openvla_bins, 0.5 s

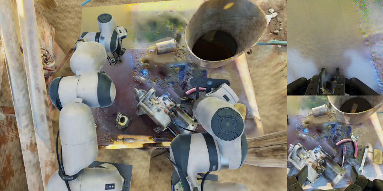R 202 20 779, 7 -12 99, 100 8 -6, 89. L -170 -258 1282, 4 31 95, 95 28 -13, 28. Camera 1139, -3 -32 -95

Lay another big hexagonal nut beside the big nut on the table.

128 128 128 128 128 128 254 128 131 131 128 127 128 77
